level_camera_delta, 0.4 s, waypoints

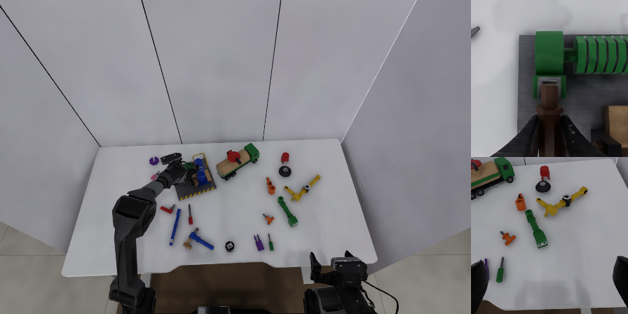R 276 824 199, -7 52 85, 100 5 5, 100. L -247 1021 576, -15 92 37, 93 1 36, 16. Camera 1071, 0 83 56, 100 1 0

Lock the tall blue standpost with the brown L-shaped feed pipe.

R500500500 L498503501478500491498
